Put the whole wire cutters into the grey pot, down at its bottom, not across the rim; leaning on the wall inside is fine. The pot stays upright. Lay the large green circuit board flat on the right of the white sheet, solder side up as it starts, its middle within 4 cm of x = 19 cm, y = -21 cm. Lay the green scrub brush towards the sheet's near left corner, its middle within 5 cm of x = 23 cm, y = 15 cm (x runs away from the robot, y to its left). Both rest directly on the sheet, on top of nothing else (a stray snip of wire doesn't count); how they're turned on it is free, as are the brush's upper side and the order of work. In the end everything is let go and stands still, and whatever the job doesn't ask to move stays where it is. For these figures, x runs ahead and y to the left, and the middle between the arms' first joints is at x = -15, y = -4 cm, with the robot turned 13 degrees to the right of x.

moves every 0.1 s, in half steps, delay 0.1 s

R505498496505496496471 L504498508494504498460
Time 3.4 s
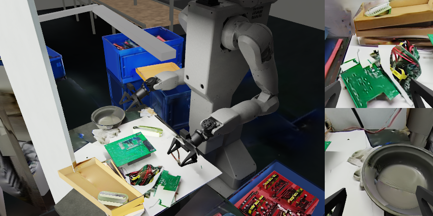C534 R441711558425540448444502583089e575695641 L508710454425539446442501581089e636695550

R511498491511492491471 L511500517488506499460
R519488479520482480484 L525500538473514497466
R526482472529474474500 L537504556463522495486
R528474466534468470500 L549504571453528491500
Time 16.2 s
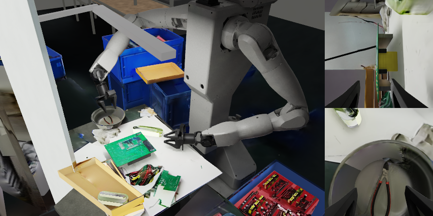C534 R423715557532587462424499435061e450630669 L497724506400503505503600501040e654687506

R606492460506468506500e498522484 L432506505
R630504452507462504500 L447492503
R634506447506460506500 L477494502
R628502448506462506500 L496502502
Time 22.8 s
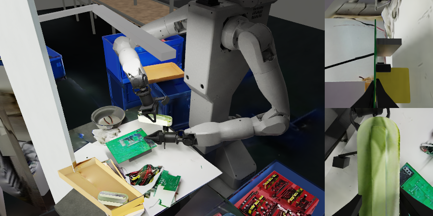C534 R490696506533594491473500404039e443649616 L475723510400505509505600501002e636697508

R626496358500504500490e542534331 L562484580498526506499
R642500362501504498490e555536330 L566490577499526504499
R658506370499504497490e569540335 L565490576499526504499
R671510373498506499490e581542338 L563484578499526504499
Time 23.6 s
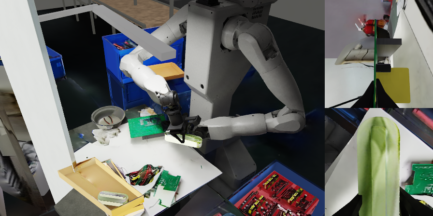C534 R523701472532594488467499406039e459661577 L499724541409505542505600499002e651688502

R566652472502504497490e586580485 L503512507501502506499
R534636499503504495490 L497516501
R506592506 L494510498
R492556494 L494504498
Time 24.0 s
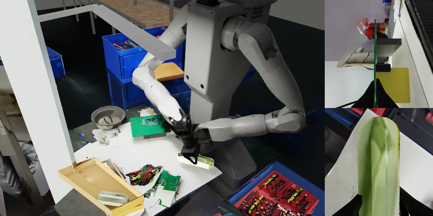C534 R536729467533594489465501407039e474674573 L501726542410502543502600500002e651688501

R496536495 L496502499
R503532499 L497502498
R504518501 L497502498
R504506501
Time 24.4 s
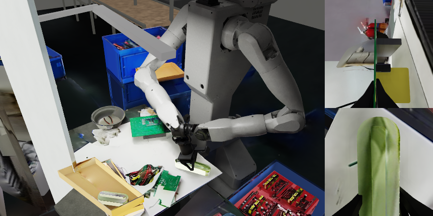C534 R533736466532594487463500407039e477677574 L500726542410502543502600499002e650688502

hold
hold
hold
hold
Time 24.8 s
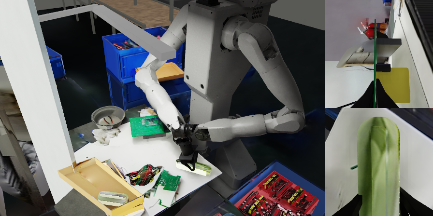C534 R534737466533594488463500407039e477677574 L500726542410502544502600499002e650689502

R500500500500500500526 L500500500500500500539
R500500500500500500526 L500500500500500500539
R500500500500500500523 L500500500500500500528
R500500500500500500506 L500502500500500500508
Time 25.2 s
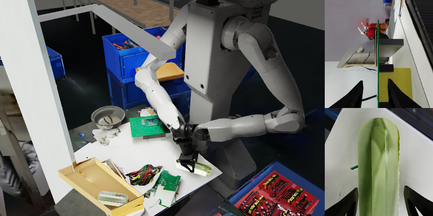C534 R534737466533594488463500407060e477677574 L500726543410502544501600499035e650689502

hold
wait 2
R496490502 L514498497
R493480503 L527496496
R484454506 L557494494
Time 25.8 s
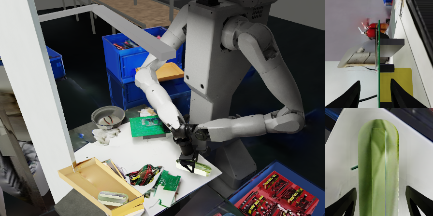C534 R535736466533594487464500407063e477677574 L500725542410501543501600499039e651688501

R471436512 L582496492
R462426511 L577504496
R460426510 L558506500
R472448510 L529502500
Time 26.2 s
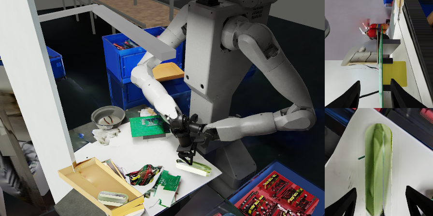C534 R531723467533594487464499407063e471672574 L513725541410502544502600499039e659681498

R482468509 L510496499
R491488506e500504507
R496500507e506508506
R500508507
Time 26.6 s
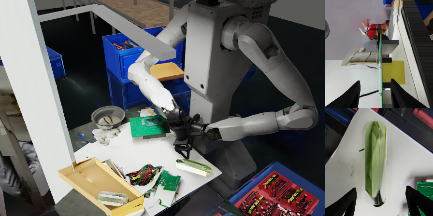C534 R527716467532594486464499407063e468669575 L514724541410502544502600499039e661680497

R501504506
R499504504
R499502504
R499502504
R498502503
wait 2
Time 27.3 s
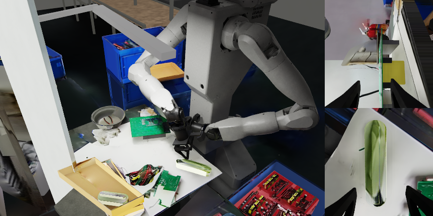C534 R527716468532594486463499407063e468670575 L515724541410502544501600499039e661679497

hold
hold
hold
hold
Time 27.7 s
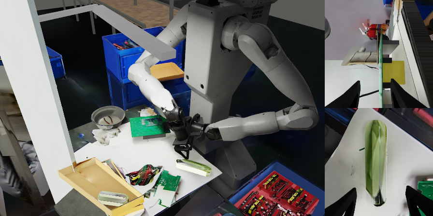C534 R527716468532594487463499407063e468670575 L515724541410502544501600499039e661679497

hold
hold
hold
hold
